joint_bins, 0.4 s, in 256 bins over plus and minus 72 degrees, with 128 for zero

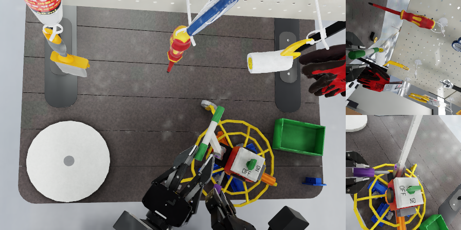R joints 16 -8 31 -120 -61 23 -63, 357 -19 135, 64 10 -76, -37 -83 -41, 16. L joints 8 28 -34 -105 43 -13 -2, 443 44 249, 82 -56 7, -54 -73 41, 25. Camera 446 212 856, 12 -19 -98, -1 -98 19

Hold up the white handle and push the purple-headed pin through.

121 129 132 139 127 121 129 0 128 128 128 128 128 128 128 58
